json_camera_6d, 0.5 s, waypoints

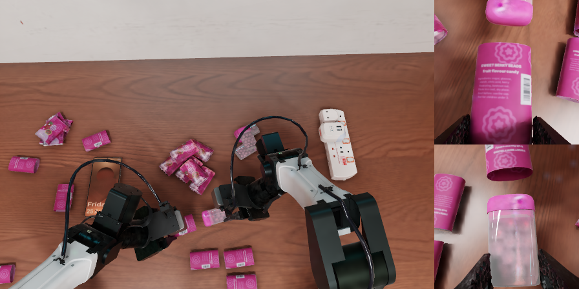R 24 161 865, -67 50 55, -31 -86 40, 35. L -113 200 847, 55 15 82, 35 85 -39, 42. Camera 920, 0 -42 -91
{"right": {"position": [0.024, 0.161, 0.865], "rotation": [-0.675, -0.093, -0.732, -0.311, -0.864, 0.397], "gripper": 0.035}, "left": {"position": [-0.113, 0.200, 0.847], "rotation": [0.756, -0.499, -0.422, 0.346, 0.854, -0.389], "gripper": 0.042}}

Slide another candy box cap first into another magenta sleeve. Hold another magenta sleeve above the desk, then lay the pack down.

{"right": {"position": [0.020, 0.160, 0.858], "rotation": [-0.677, -0.109, -0.728, -0.298, -0.864, 0.406], "gripper": 0.030}, "left": {"position": [-0.108, 0.202, 0.841], "rotation": [0.743, -0.481, -0.466, 0.304, 0.862, -0.406], "gripper": 0.036}}
